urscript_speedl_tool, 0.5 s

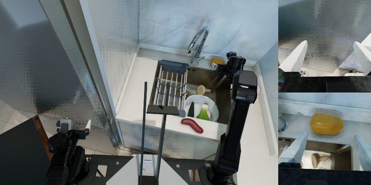R 556 806 710, 14 53 84, 99 -2 -15, 101. L -275 718 278, 0 36 93, 100 5 -2, 101. Camera 866, 1 85 52, 100 -1 0

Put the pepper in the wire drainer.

speedl(in_tool([0.002, 0.002, 0.000, -0.01, 0.01, -0.01]), a=5) # right
rq_move(0) # right
speedl(in_tool([0.000, 0.000, 0.000, 0.00, 0.00, 0.00]), a=5) # left
rq_move(0) # left
